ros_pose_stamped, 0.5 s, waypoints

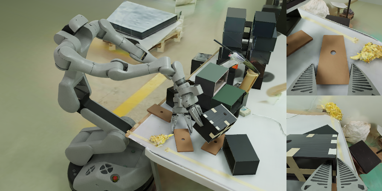R 799 -150 200, 60 -36 -71, -36 -92 15, 12. L 676 -50 19, 26 -61 -75, -92 -39 0, 110. Camera 927 -1468 1264, -28 78 -56, 94 34 0
right_pose: {position: {x: 0.7986, y: -0.1500, z: 0.2001}, orientation: {x: 0.915, y: -0.143, z: 0.351, w: 0.139}}
right_gripper: {position: 0.0115}
left_pose: {position: {x: 0.6758, y: -0.0501, z: 0.0188}, orientation: {x: 0.778, y: -0.517, z: 0.297, w: 0.197}}
left_gripper: {position: 0.1099}

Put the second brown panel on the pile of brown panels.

right_pose: {position: {x: 0.7985, y: -0.1498, z: 0.1999}, orientation: {x: 0.915, y: -0.142, z: 0.351, w: 0.139}}
right_gripper: {position: 0.0000}
left_pose: {position: {x: 0.6747, y: -0.0506, z: 0.0180}, orientation: {x: 0.778, y: -0.517, z: 0.297, w: 0.197}}
left_gripper: {position: 0.0516}
